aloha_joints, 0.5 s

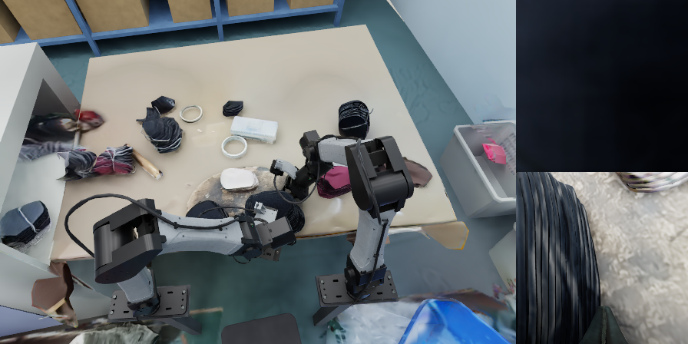R joints 12 109 62 -45 -41 -56, 281 -105 28, -16 64 -75, 89 -24 -39, 0. L joints -75 99 56 -34 -20 -53, 141 -26 27, 38 -11 -92, -34 -94 -2, 83. Camera -162 -13 861, 54 -2 -84, -7 -100 -2
[-1.307, 1.726, 0.970, -0.591, -0.342, -0.920, 0.85, 0.216, 1.904, 1.086, -0.779, -0.715, -0.971, 0.00]

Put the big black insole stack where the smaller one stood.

[-1.288, 1.700, 1.011, -0.582, -0.389, -0.916, 0.85, 0.246, 1.859, 1.074, -0.833, -0.803, -0.963, 0.00]
